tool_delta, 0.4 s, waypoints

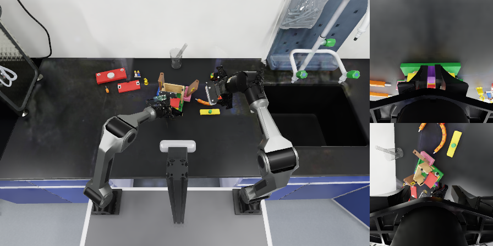R 138 731 575, -33 82 47, 25 55 -79, 76. L -69 1003 646, 8 86 50, -98 -1 18, 11. Camera 1038, 2 87 50, 100 -2 0

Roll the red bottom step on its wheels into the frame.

R500500500500500500501 L499498501500500498489
